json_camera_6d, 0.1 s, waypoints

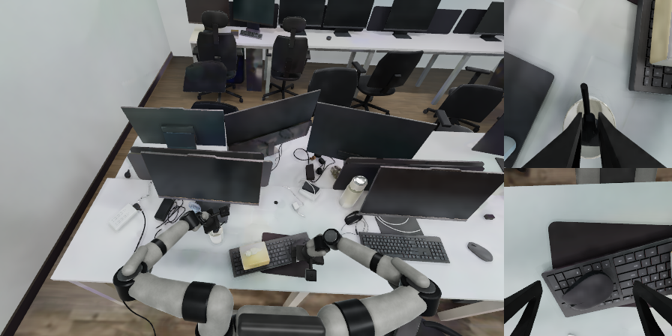R 235 419 1019, -4 66 75, -100 -7 1, 89. L -165 284 1107, 39 47 80, 35 73 -59, 15. Camera 1176, 3 -64 -77
{"right": {"position": [0.235, 0.419, 1.019], "rotation": [-0.062, 0.748, -0.660, -0.997, -0.074, 0.010], "gripper": 0.089}, "left": {"position": [-0.165, 0.284, 1.107], "rotation": [0.854, -0.506, -0.122, 0.345, 0.727, -0.594], "gripper": 0.015}}

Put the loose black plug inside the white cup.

{"right": {"position": [0.236, 0.419, 1.019], "rotation": [-0.064, 0.749, -0.659, -0.997, -0.074, 0.012], "gripper": 0.090}, "left": {"position": [-0.169, 0.305, 1.134], "rotation": [0.858, -0.500, -0.116, 0.346, 0.730, -0.589], "gripper": 0.011}}
